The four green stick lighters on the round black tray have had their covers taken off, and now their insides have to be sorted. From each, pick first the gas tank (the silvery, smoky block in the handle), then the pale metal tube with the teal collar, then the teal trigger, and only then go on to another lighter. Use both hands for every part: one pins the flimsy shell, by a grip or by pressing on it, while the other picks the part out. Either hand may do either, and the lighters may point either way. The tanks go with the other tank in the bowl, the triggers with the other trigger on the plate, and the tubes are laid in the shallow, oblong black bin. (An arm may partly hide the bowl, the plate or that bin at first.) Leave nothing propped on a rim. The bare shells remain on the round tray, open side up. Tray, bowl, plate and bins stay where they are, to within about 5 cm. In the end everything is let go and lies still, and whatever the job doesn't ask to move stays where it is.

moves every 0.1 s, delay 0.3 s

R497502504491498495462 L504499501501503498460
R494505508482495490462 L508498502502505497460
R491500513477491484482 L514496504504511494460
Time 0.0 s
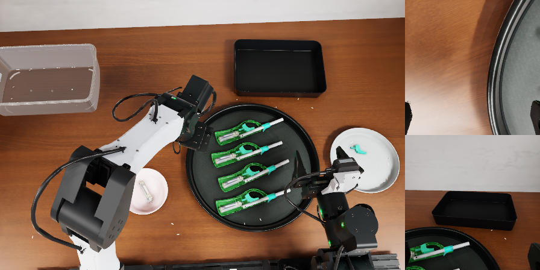C568 R563680311488510599599503512083 L486711331498598519595508469084

R487489516479486480500 L519493506505515491467
R483490521480479477500 L523491505506519490479
R480492524481473475500 L525487504507522488494
R478493525484467476500 L525485504508523488500
R477492526487464478500 L526481504509524488500
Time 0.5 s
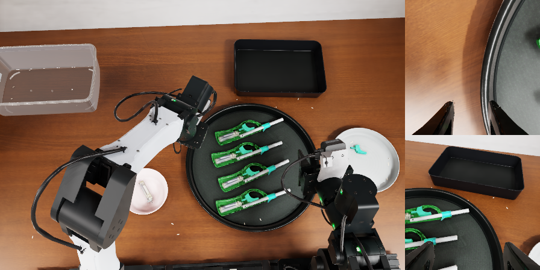C568 R561686314485549586597491522055 L490712333506597523591504459024

R476493527490461482500 L527479505511525488500
R477492529492460485500 L526478505512525488500
R477494528495459489500 L526479504512525488500
R478495528496459492500 L525479504512525489500
R477496528498458495500 L525478504513525489500
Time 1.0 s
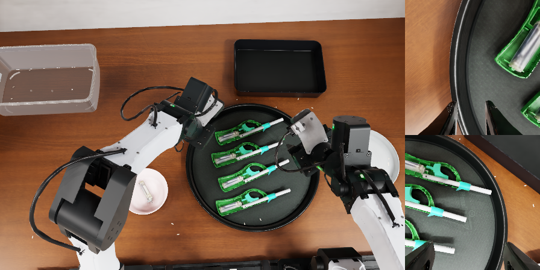C568 R554692323473580554575482563055 L498712335525593528577499436023

R477497529499458498500 L525478504514525489500
R477498529501458502500 L527480504514525490500
R477499529503459504500 L528482504515525490500
R476500530505460507500 L525490502511521492500
R476501530506461510500 L522502498505517495500
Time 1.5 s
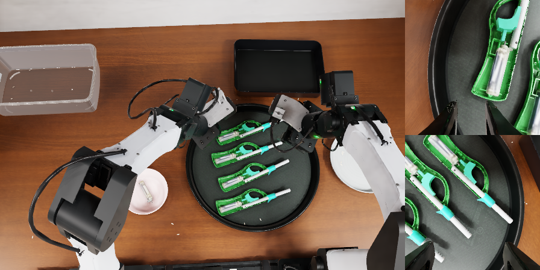C568 R547696332459589520530492595055 L508708338545583532553504415023

R476503531507462513500 L515510496500511498500
R475505530508463515500 L510509498499507498500
R475509530509465516500 L509499501501504497500
R475513530509467517500 L509493502502504497500
R480516521507477514500 L508492502502503497500
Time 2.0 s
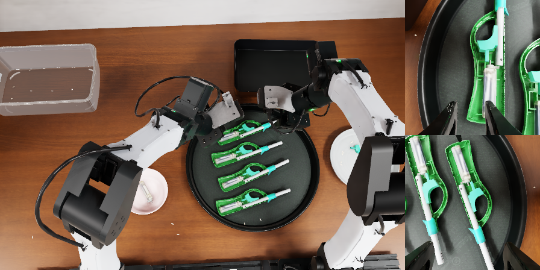C568 R541701341448585498489496599055 L512711338551581528541506409023

R485517512504486511500 L508492502502503497500
R489507505502492507500 L508492502502503497500
R490499506503496505500 L508492502502503496500
R491495506503497505500 L508492502501502497500
R491495506503498504500 L506494502
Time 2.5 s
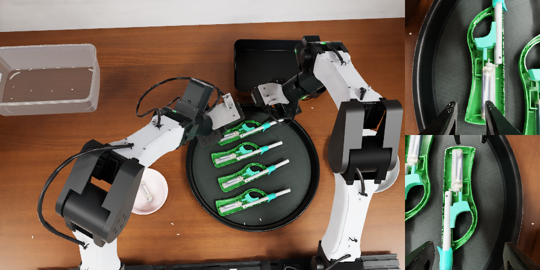C568 R537709347440578484465493593055 L512712338551581527540506408023

R492495506503498504500 L505494503
R492496505502499504500 L503496502
R493497504501499503500 L501498501
R494499502
R497500501
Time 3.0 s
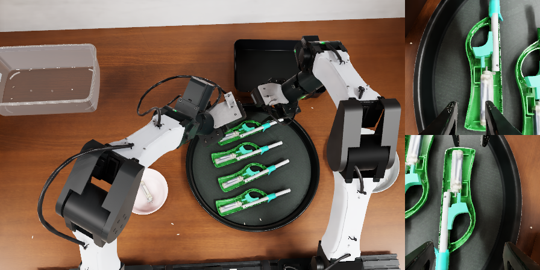C568 R536708348438577485463489592055 L514710339554579528538506408023

hold
hold
hold
hold
R497507494497500499500 L500506496499501501500
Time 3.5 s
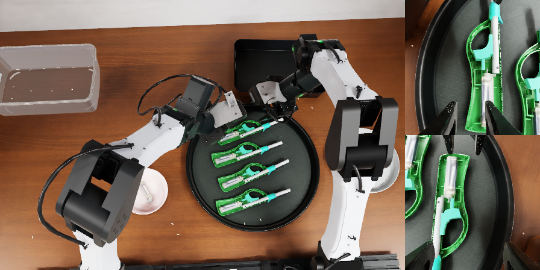C568 R534708348437576484463488592055 L514709339554579527538506408023

R494512490494500499500 L500511493498501501500
R492515487492500499500 L500514491497501502500
R495518487492500499500 L498515491497501502500
R498517488492501499500 L497516492497500502500
R501516489492502499500 L496516493497500502500
R501514489493502499500 L495516493497500502500
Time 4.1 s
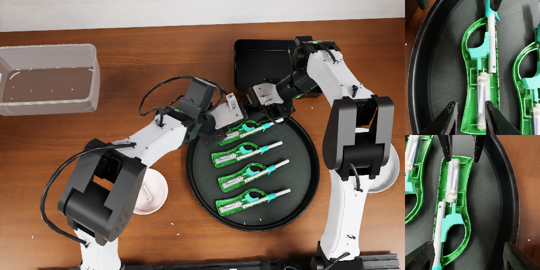C568 R532711347438576481461491592055 L515712338554580525537505407023

R501514490493502499500 L495515493497500502500
R501514490493502499500 L495515493497500502500
R501515490493502499500 L495515493497500502500
R501512491494502499500 L495514493497500502500
R500509491495501499500 L496511494
